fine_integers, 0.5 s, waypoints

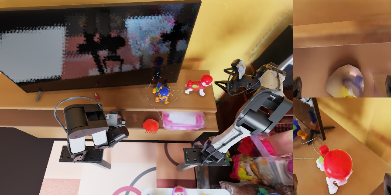R 360 -390 342, 54 69 -47, 78 -62 -2, 98. L 205 182 118, 85 8 -51, 3 -99 -10, 97. Camera -128 -8 1015, 47 0 -88, 2 -100 1
35969,-38955,34153,-21338,-10130,-12632,9777,20513,18180,11836,-26450,375,-14925,9707

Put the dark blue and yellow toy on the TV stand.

35973,-38966,34135,-21356,-10111,-12613,9820,19804,18400,3669,-26612,-3874,-13453,9785
